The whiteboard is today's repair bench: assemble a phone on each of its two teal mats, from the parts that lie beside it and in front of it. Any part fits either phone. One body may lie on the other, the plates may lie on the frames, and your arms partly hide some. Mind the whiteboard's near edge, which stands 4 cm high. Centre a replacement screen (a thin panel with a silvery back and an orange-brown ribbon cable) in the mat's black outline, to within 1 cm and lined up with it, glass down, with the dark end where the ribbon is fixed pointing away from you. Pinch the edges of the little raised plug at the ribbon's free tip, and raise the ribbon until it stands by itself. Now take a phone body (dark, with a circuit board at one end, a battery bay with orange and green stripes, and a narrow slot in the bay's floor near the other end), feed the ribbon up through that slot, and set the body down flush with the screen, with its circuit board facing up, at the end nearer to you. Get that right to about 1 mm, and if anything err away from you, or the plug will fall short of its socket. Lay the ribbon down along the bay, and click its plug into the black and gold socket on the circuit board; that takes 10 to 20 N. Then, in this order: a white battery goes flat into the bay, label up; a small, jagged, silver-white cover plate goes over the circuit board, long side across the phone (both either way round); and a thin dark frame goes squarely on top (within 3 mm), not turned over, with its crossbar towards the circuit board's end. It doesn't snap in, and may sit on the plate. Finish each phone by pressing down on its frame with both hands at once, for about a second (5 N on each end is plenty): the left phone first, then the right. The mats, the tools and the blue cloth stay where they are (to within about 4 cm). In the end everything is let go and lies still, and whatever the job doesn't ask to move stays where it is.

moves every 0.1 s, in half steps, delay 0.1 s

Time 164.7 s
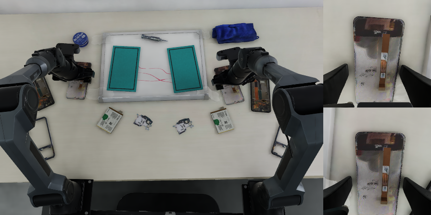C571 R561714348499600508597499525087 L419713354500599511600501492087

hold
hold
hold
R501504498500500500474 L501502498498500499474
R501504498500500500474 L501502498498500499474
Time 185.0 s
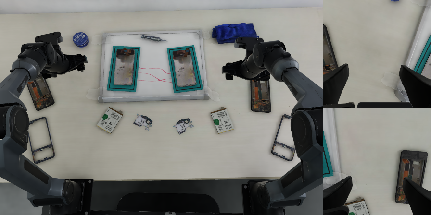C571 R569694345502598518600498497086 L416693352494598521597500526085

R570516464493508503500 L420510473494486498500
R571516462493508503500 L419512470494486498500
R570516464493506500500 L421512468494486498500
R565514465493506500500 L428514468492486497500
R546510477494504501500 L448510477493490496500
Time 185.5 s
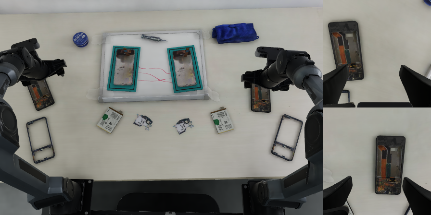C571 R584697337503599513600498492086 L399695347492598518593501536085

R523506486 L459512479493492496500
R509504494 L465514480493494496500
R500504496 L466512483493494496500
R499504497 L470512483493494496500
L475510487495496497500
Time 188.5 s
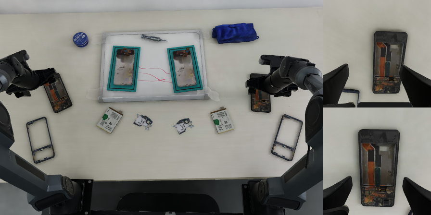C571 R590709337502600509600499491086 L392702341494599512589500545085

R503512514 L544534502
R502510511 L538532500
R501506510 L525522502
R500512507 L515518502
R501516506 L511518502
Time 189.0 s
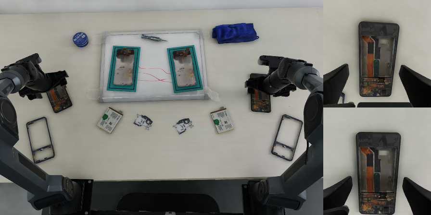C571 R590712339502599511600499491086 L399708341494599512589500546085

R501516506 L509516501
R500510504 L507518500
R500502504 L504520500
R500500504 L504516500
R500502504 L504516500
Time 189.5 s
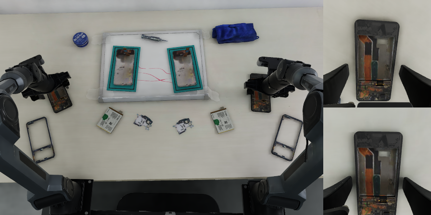C571 R590714339502599511600499491086 L400711341494599512589500546085

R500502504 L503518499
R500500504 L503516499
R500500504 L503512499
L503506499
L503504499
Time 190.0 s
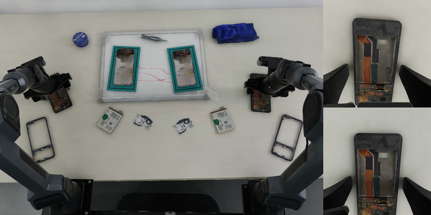C571 R590714339502599512600499491086 L400713341494599512589500546085

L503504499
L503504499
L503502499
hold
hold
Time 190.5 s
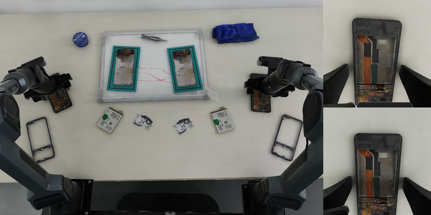C571 R590714339502599512600499491086 L400713341493599512589501546085

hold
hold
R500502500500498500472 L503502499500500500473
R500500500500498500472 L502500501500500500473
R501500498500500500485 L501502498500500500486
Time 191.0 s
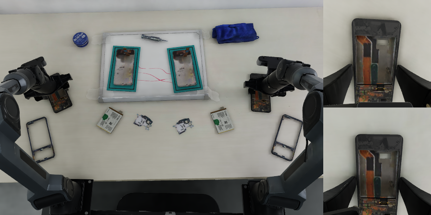C571 R590714340502599512600499491071 L400713342492599513589501545071

R502502497500498500490 L501502498500498500490
R502500497500500500490 L501500498500498500490
R502502497500500500490 L500500500500498500490
hold
hold
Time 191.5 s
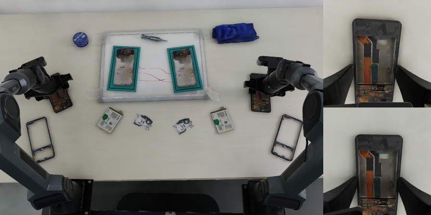C571 R590714340502599513600499491069 L400713342492599513589501545069

R502492497 L501492498
R502484497 L501482498
R495444497 L507442500
R489406498 L512400500
R464392508502496501490 L539390513504510500490
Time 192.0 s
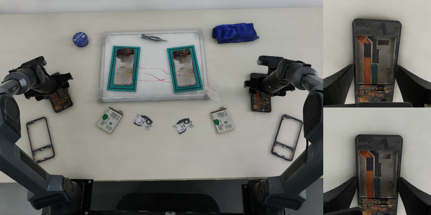C571 R590711339502599512600499491069 L401710341492599513589501546069

R441396522506494499490 L562398525509520501490
R425422525508490498490 L578426531511526502490
R420442525508492498490 L579444532511526502490
R423454524510492499490 L579454532511524502490
R450462518507496500490 L552464523509516501490
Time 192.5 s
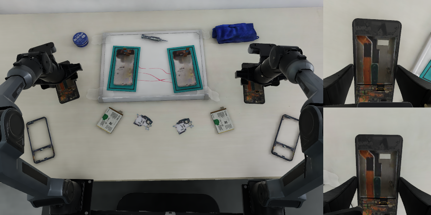C571 R578698342501599514600500496069 L413697345494598516594500535069

R451462521508494498490 L552464523509516501490
R443458523508494498490 L558460528511518502490
R431456527510492499490 L572456532513524501490
R448464519507494500490 L550462525511516502490
R448466519507494500490 L550462525511518502490
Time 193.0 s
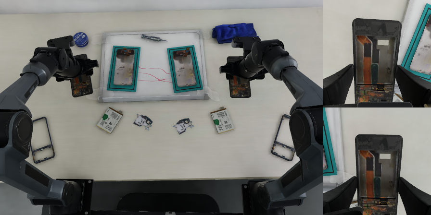C571 R563693347500598518600500502069 L429693349496597522598499520069

R442468520508494498490 L557458529511520502490
R430466524508494498490 L572456532512524503490
R448472519506496499490 L552466523510518504490
R448470519506494499490 L550472522508516503490
R439468521506494499490 L555474525508518503490
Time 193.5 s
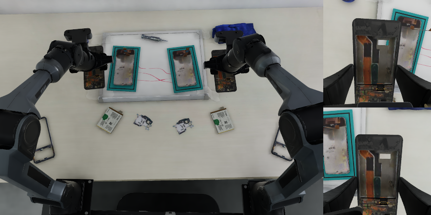C571 R551690350499597522600500506069 L441688354499596528600499508069

R430466524508492498490 L569470530508520503490
R420466525508492498490 L572476529506514502490
R420468525508494498490 L567484529504508500490
R430470524506494499490 L558490525
R438478522 L542494520
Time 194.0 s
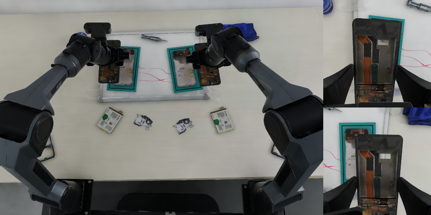C571 R537687355498597526599499512069 L454686358501595531600499498069

R446484518 L530494517
R457488515 L519494515
R466488512 L513492513
R475488510 L509492513
R480490509 L507492512
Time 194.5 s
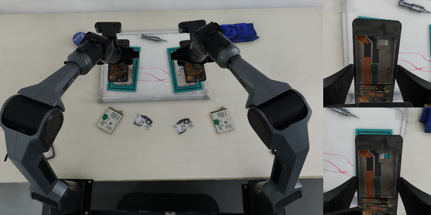C571 R524687358497596526599499514069 L462688361501595531600499497069

R483490508 L505492510
R486490508 L505492510
R491486506 L502488511
R494488506 L501486513
R494490506 L501482513
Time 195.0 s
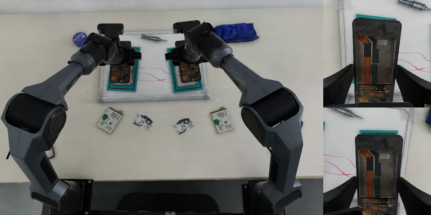C571 R521689359497597526599499514069 L463690360501595530600500498069

R493492507 L501482513
R494488506 L501482513
R496484507 L501482513
R498480506507502500490 L501484510
R498480506507502500490 L498490506
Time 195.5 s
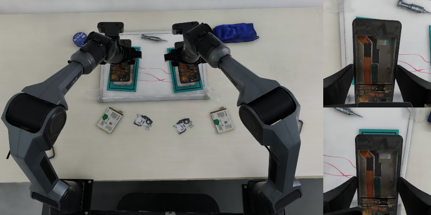C571 R521691360498597525599498513069 L463689362501595531600500498069

R498480506 L499494502
R498480506 L497496501
R500482504 L497496501
R500482504
R498484503
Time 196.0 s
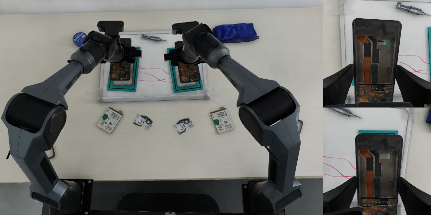C571 R521690360499596527599498513069 L463688362501595532600500498069

R498490503
R499494502
hold
hold
hold
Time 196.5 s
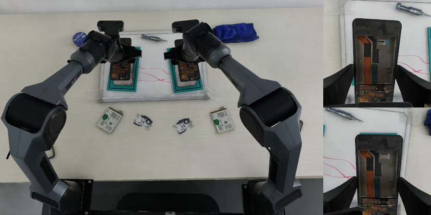C571 R520688360499596528599498513069 L463688362501595532600500498069

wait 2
R501504503 L499504502
R502506508 L496506507
R501508510 L495508508
R499512509 L496512510502500501490
R501516506 L498514506
R503520502 L501512506
R503518502 L502512504
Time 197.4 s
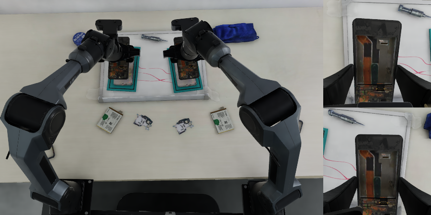C571 R520687362498596529599499513069 L462688363500595533600500498069

R503516502 L502512504
R503516502 L502512504
R504516500 L503512502
R504514500 L503510502
R504508500 L502506501
R502504501 L501504498
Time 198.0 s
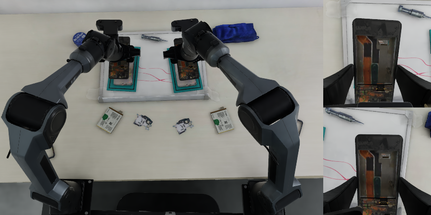C571 R520689362498596528599498513069 L462689364501594533600500497069

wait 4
R498504499 L504500498
R499508497 L507502497
R501510498498502499490 L508502495
R502514497 L508500495
R503516495 L505500496
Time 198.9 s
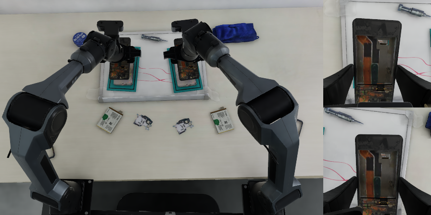C571 R520690362498596528599498513069 L463689363500594533600501497069

R502514497497502498490
R502518497497500501490
R503522499499500502490
R502524501 L502496501
R501526503496502500490
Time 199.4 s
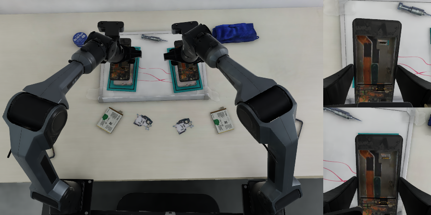C571 R520693362498596528599498513069 L463690363500595533600501497069

R501530503491502499490
R501532503487502499490
R502534501482500498490
R502534501482500498490
R500534500482500498490
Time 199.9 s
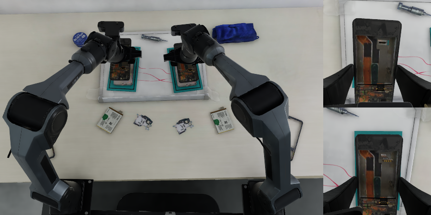C571 R520699364499597523599498513069 L463690363500595533600501497069

R501532498485500498490
R499524497487502499490
R500520496491502499490
R500516496493502500490
R499516494
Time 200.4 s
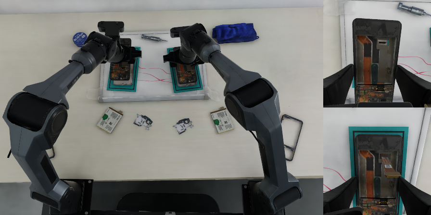C571 R520706365500599515599498513069 L463690363500595533600501497069

R498516496
R499516497496500500490
R498510499
R498504499
hold
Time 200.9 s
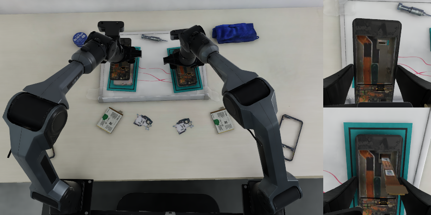C571 R520709365500599513599498513069 L463690363500594533600501497069

R499498497
R499498497
R499498497
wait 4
R500500500 L501504498
R499502502 L501508498497502501490
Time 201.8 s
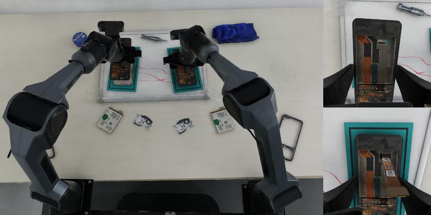C571 R520709365500599513599498513069 L463690363500594533600500497069

R499504502 L499512497
R500508500 L499516497
R501510498 L499520497
R501508498 L499522497496500502490
R500508500 L497528501
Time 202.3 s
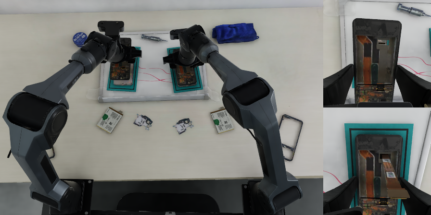C571 R520709365500599513599498513069 L463690363500594533600500497069

R500506500 L495534504498500499490
R500506500 L496536507496500500490
R500504500 L494538506
L494542506488500500490
L495542508486500500490
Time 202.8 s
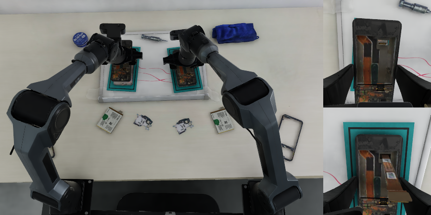C571 R520710365500599513599498513069 L463694364500595531600501497069

L495544508483500501490
L494548506480500502490
L493550503480500502490
L494546501481500500490
L496538500485500502490
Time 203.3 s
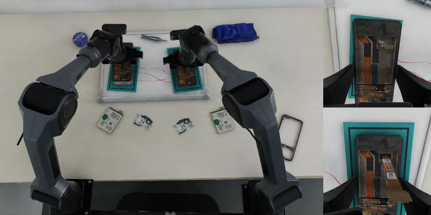C571 R520710365500599513599498513069 L463701366500597523600500497069

L496534500487500501490
L494530498490500501490
L495530497493500500490
L495532497493500500490
L494532498493500500490
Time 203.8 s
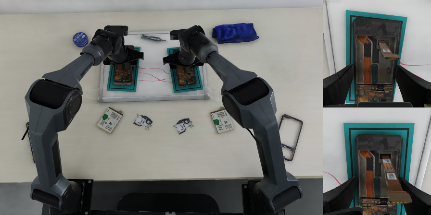C571 R520710365500599513599498513069 L463705367500598518600500497069

L496526500
L494518498
L495514497
L495512497
L494512498
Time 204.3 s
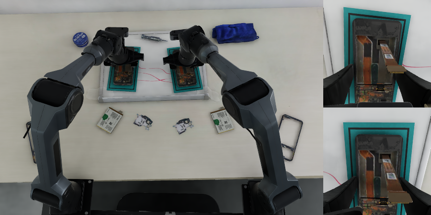C571 R520710365500599513599498513069 L463707367500599516600501497069

L495512497
L497510498
L498508499
L498504499
hold
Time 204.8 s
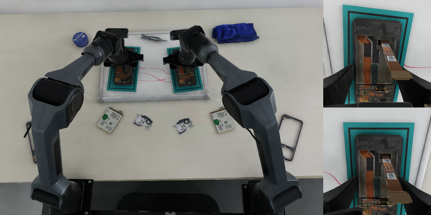C571 R520710365500599513599498513069 L463709367500599515600500497069

hold
hold
hold
R500500500500500500514 L504500500
R500500500500500500514 L506500502
R500500500500500500509 L507502500
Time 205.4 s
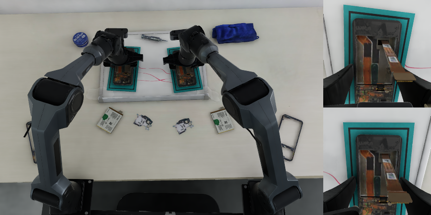C571 R520710365500599513599498513073 L462709367500599515600500497069

L506504499
R501472506504500500500 L505506496
R502444511506498502500 L505506496
R501442539512498503500 L504504498
R500446567518500505500 L504504498
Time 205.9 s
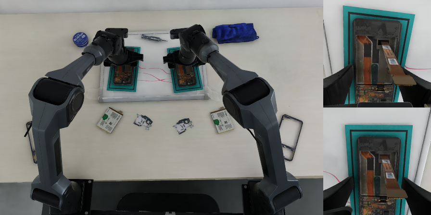C571 R520708366499599514599499513082 L462709367500599515600500497069

R501462565517500504500 L505502496
R504482569516500501460 L506502499
R506494573514498500460 L506502499
R506494568513498499460 L504502498
R509494541508498498478 L504502498
